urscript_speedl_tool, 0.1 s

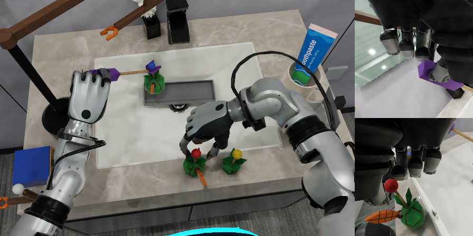R 42 569 196, -11 86 -49, 98 1 -20, 31, tips -10 -75 149, -12 -121 146, 6 -80 107, 19 -83 99, 33 -86 91. L -167 527 350, -17 47 87, 47 -74 49, 21, tips -5 77 146, -8 113 144, 7 78 106, 19 80 98, 33 85 91. Camera 669, 0 90 44, 100 0 0

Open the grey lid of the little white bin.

speedl(in_tool([0.000, 0.000, 0.000, 0.00, 0.00, 0.00]), a=5) # right
rq_move(143) # right
set_thumb([0.000, 0.000, 0.000]) # right
set_index([0.000, 0.000, 0.000]) # right
set_middle([0.000, 0.000, 0.000]) # right
set_ring([0.000, 0.000, 0.000]) # right
set_little([0.000, 0.000, 0.000]) # right
speedl(in_tool([0.000, 0.000, 0.000, 0.00, 0.00, 0.00]), a=5) # left
rq_move(245) # left
set_thumb([0.000, 0.000, 0.000]) # left
set_index([0.000, 0.000, 0.000]) # left
set_middle([0.000, 0.000, 0.000]) # left
set_ring([0.000, 0.000, 0.000]) # left
set_little([0.000, 0.000, 0.000]) # left
